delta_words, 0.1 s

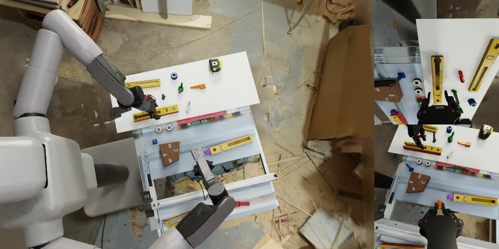R 54 1038 32, -20 87 46, 92 0 39, 14. L -144 1085 273, 26 96 5, -23 1 97, 47. Camera 1135, 0 98 19, 100 0 0

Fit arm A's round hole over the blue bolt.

R right 0 close 14 L down 13 away 1 tipaway 1 tipleft 1 open 1
